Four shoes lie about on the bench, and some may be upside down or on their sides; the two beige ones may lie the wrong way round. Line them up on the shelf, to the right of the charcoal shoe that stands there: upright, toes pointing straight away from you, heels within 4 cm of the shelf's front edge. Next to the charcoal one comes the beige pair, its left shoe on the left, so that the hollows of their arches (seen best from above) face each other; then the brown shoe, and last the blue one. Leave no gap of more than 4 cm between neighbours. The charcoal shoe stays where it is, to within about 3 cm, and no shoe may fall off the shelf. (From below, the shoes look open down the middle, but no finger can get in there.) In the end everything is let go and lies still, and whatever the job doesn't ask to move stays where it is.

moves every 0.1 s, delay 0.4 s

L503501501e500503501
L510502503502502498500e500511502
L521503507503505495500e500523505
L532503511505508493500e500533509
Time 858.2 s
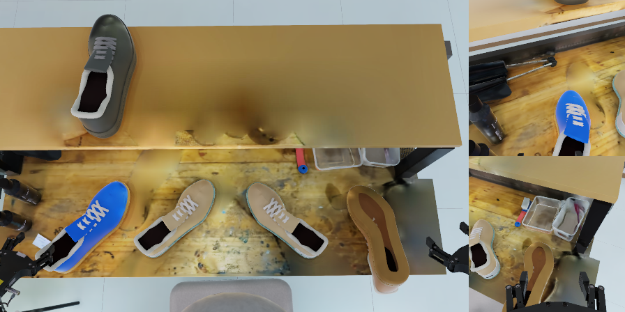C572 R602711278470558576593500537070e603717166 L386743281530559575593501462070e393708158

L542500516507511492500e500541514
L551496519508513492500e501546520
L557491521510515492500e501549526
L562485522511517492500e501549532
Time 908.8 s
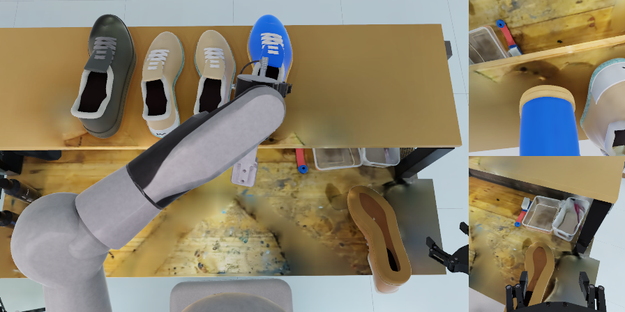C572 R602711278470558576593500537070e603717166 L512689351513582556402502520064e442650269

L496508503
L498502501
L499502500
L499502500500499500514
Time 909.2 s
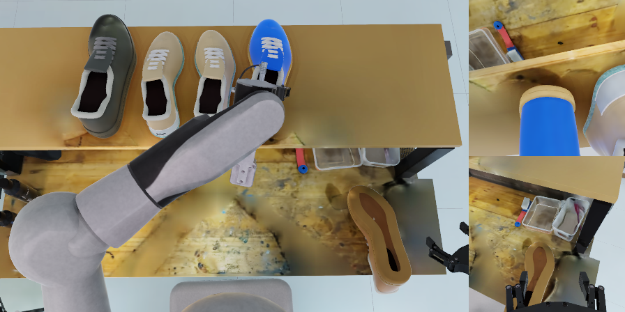C572 R602711278470558576593500537070e603717166 L512695352514582556402502522064e441650270

L499501501499499500507
L499501501499500500506
L500502500
L500503499
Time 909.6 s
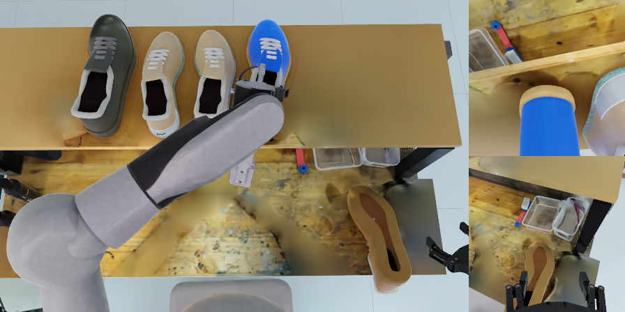C572 R602711278470558576593500537070e603717166 L512696352514582556402502522064e441650269

L500503499
hold
L500495500
L500489500
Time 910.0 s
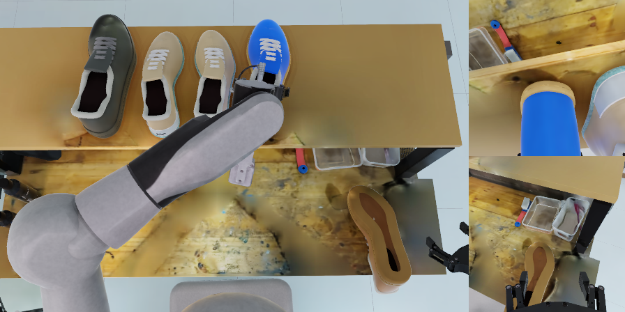C572 R602711278470558576593500537070e603717166 L512695353513582556402501521070e441650269

L500484500
L501482500
L502484499e509493493
L502485499e509492492
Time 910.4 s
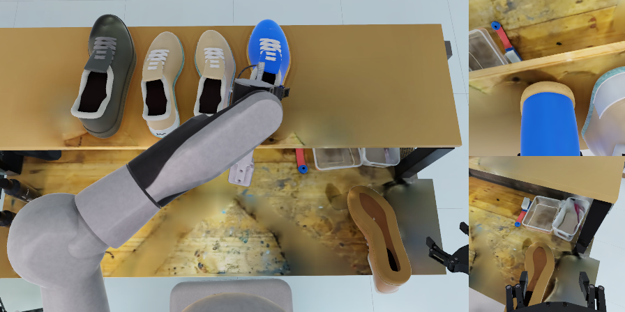C572 R602711278470558576593500537070e603717166 L511694353514582555402502521070e441650269

L500483500
L501483500
L501484500
L502485499
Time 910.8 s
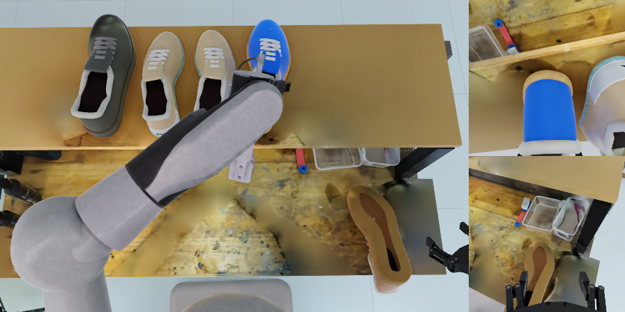C572 R602711278470558576593500537070e603717166 L512688353514582555402502521070e444648267

L502490499
L502495499
L502499499
L502499498
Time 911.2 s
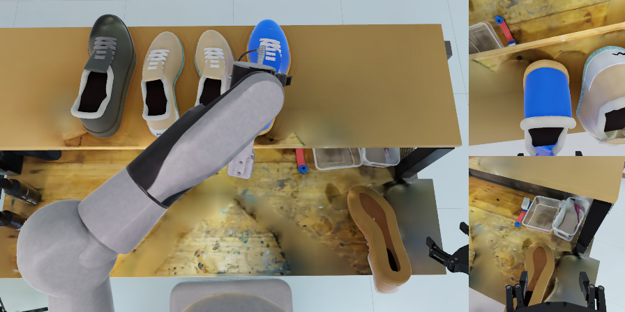C572 R602711278470558576593500537070e603717166 L511682353514582555402502521070e446647266

L502499498
L502499499
hold
hold
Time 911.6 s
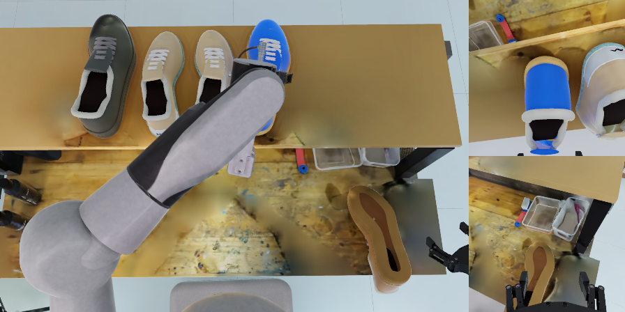C572 R602711278470558576593500537070e603717166 L511681353514582556402502521070e447647266

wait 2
L498500499e498499499
L492499498e491497499
L483498496499499499500e481496498
L474496494498498498500e471495497
L468496489498498497500e463494494
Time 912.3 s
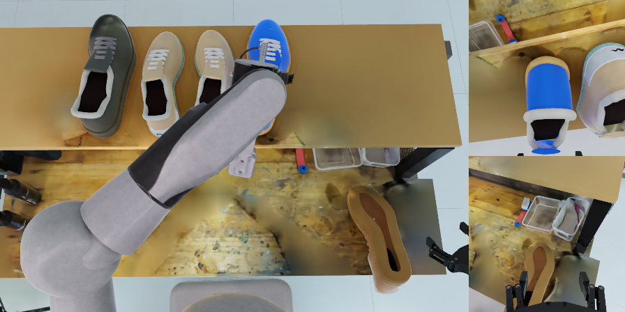C572 R602711278470558576593500537070e603717166 L512681353514582556402502521070e446647266

L463496485498499496500e455494491
L460496480498500496500e449496488
L458496475498500495500e446499484
L458497469498500495500e444503481
